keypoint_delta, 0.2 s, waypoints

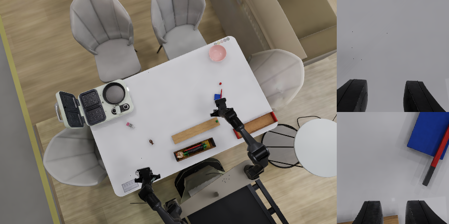R 325 1394 216, -10 95 30, 96 1 28, 16. L -139 1338 -190, -5 93 37, 99 -1 15, 25. Camera 1497, -1 99 15, 100 1 0

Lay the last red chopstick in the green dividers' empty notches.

R522506544512499520532498500 L500500499504499502495499501
